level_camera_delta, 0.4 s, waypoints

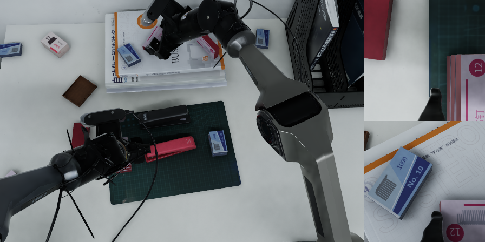R -54 757 526, -57 77 29, 47 1 89, 68. L -134 803 252, -6 94 33, 99 0 16, 62. Camera 854, 0 93 38, 100 0 0

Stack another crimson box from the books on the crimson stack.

R500500500500500500494 L485465483499497500501
